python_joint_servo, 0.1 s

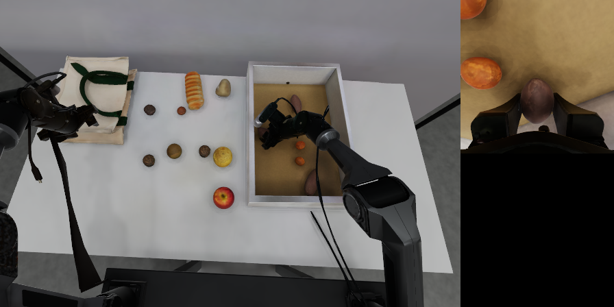R joints 13 152 -113 27 41 -54, 513 -60 19, 24 37 -90, -81 59 3, 38. L joints 19 112 -87 3 51 -17, 424 469 188, 28 11 -95, -58 81 -8, 56. Camera 160 47 758, 35 2 -94, 6 -100 0
right.servo_j([0.234, 2.645, -1.969, 0.472, 0.707, -0.945])
right.gripper.move(0.038)
left.servo_j([0.334, 1.951, -1.520, 0.052, 0.887, -0.301])
left.gripper.move(0.056)

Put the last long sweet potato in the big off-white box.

right.servo_j([0.229, 2.648, -1.973, 0.473, 0.681, -0.952])
right.gripper.move(0.057)
left.gripper.move(0.057)
